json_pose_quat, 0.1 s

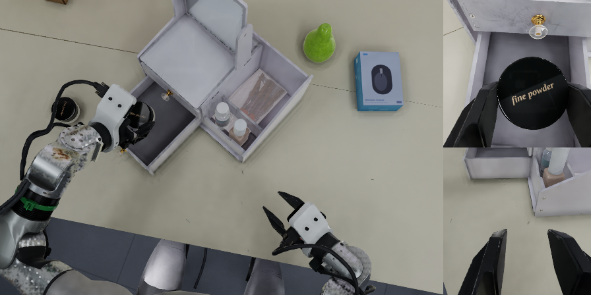R 232 -59 107, 46 78 -43, 86 -51 -1, 35. L 323 228 96, 66 -30 -69, -39 -92 3, 51. Camera 141 14 853, 21 6 -98, 28 -96 0
{"right": {"position": [0.232, -0.059, 0.107], "rotation": [0.269, -0.734, -0.418, -0.463], "gripper": 0.035}, "left": {"position": [0.323, 0.228, 0.096], "rotation": [0.091, 0.903, -0.176, 0.381], "gripper": 0.051}}

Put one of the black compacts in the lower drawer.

{"right": {"rotation": [0.270, -0.734, -0.418, -0.463], "gripper": 0.036}, "left": {"position": [0.339, 0.206, 0.069], "rotation": [0.085, 0.911, -0.230, 0.331], "gripper": 0.011}}
